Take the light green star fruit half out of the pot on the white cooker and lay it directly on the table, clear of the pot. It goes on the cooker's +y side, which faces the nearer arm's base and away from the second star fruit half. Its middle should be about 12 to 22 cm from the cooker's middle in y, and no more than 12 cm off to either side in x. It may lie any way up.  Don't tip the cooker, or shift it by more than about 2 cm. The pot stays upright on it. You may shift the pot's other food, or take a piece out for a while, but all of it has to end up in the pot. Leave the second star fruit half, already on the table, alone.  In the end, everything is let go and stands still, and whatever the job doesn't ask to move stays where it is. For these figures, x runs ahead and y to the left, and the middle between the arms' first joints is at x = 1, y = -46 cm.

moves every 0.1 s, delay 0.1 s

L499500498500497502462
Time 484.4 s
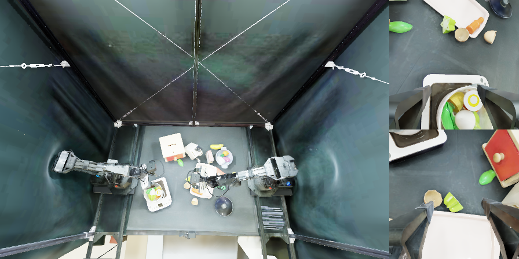C564 R502779303432570520510482598063 L451779298565576491471535589063

L497500495500494504462
L496499491501490507475
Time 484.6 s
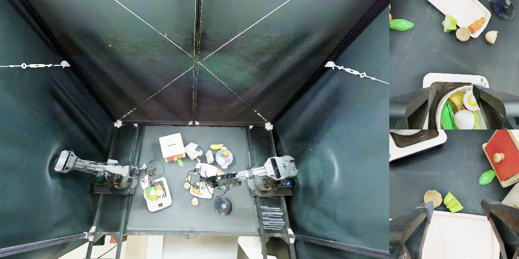C564 R502779303432570520510482598063 L449780297563578493466536587031

L496497488501487508494
L497495487502486509500
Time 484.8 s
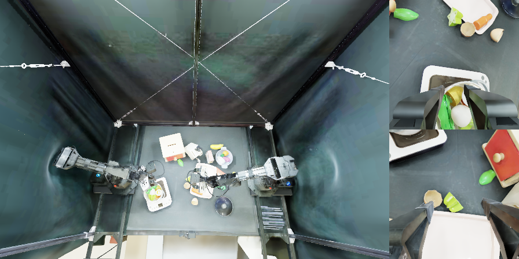C564 R502779303432570520510482598063 L448781295558581497456535583025

L498494488502485509500
L497494489502484509500
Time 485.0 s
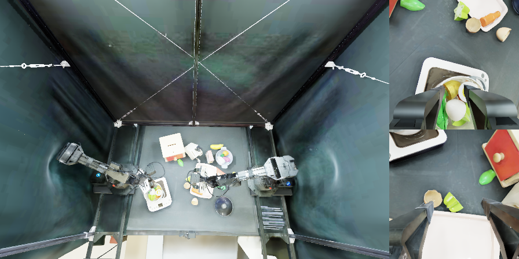C564 R502779303432570520510482598063 L447781292553585503446531578025

L497494488502483509500
L497494487501483509500
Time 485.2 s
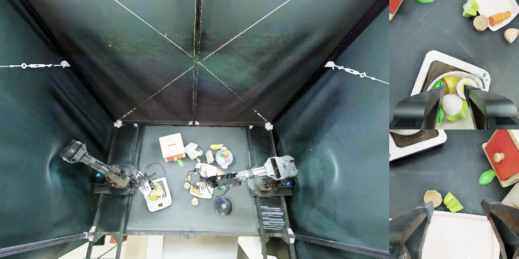C564 R502779303432570520510482598063 L445780290546588508435527571025

L497495487501484509500
L496495487500483510500
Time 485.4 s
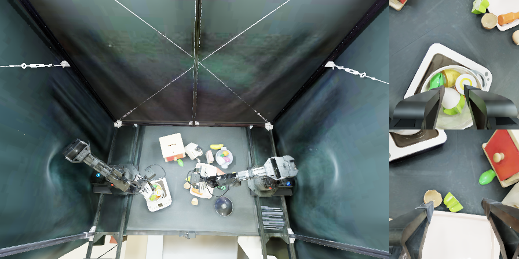C564 R502779303432570520510482598063 L444780289541590512429524566025

L495495486500483510500
L495495485500483510500
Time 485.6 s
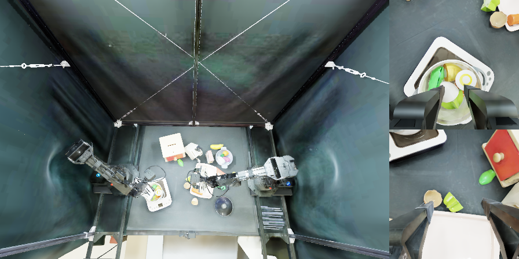C564 R502779303432570520510482598063 L443780286532593517419518555025

L495495485500483510500
L495495485499482509500
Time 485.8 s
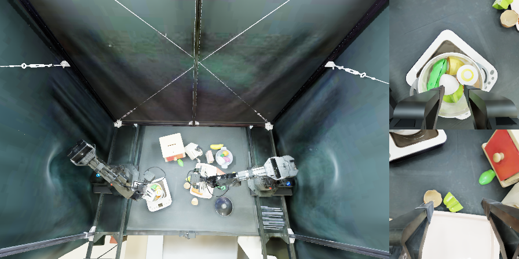C564 R502779303432570520510482598063 L442780283524595520412512546025

L495495485499482510500
L496495487499485508500
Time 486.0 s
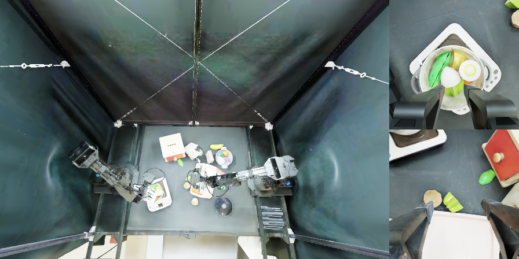C564 R502779303432570520510482598063 L440780281515596521407507536025

L497495489499487507500
L499499493499493504500
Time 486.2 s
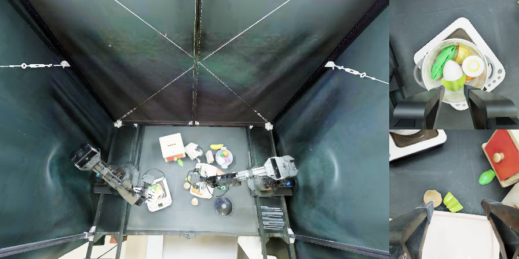C564 R502779303432570520510482598063 L440780279510597522405503530025

L500502497500497501500
L502504499
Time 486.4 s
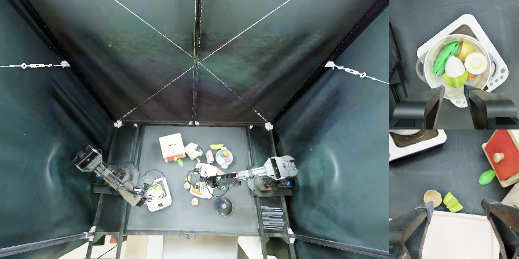C564 R502779303432570520510482598063 L439781278507597522404501526025

L502505499
L500507501
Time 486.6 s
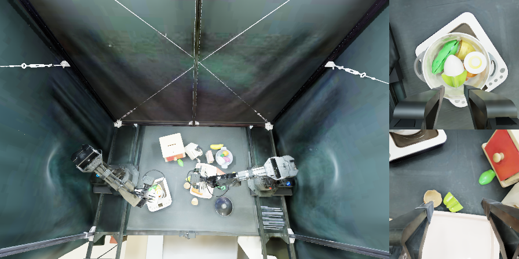C564 R502779303432570520510482598063 L440782277507597521403502526025

L499507502
L499506503
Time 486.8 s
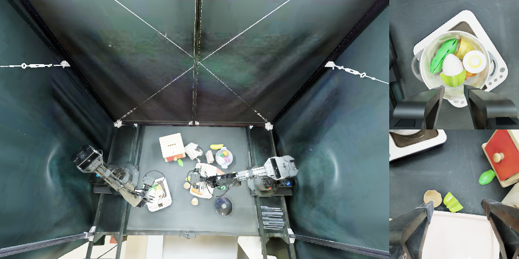C564 R502779303432570520510482598063 L440783277507597521403502526025

L499503503
L499501503
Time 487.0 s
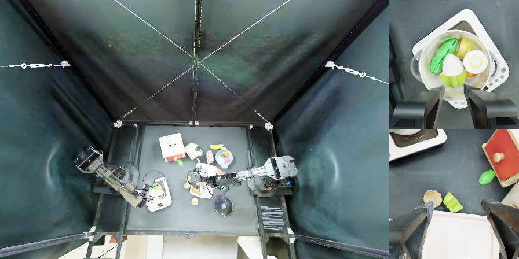C564 R502779303432570520510482598063 L440784277507597521403502526025

L500499503
L500499503
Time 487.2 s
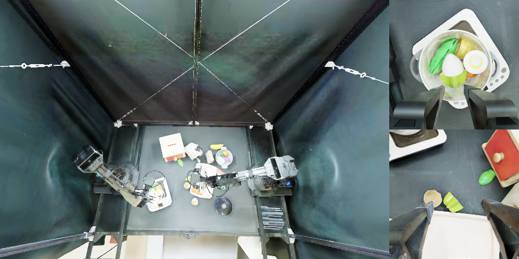C564 R502779303432570520510482598063 L440784277507597521403502526025

L499500503
L500499503
L500500503
L499500502
